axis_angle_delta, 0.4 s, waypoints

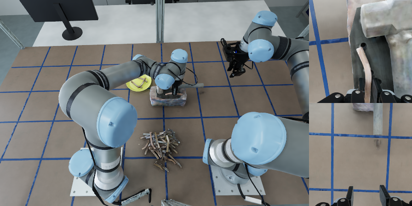R 438 -351 286, 1 3 -100, 100 6 1, 42. L 420 -62 129, 0 0 -100, 99 -16 0, 16. Camera -130 40 975, 49 2 -87, -1 -100 -3

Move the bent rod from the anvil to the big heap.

right position: 0.0 0.0 0.0; gripper: 4.2
left position: 0.0 0.0 0.1; rotation: -0.99 0.13 0.01 0.3; gripper: 0.0
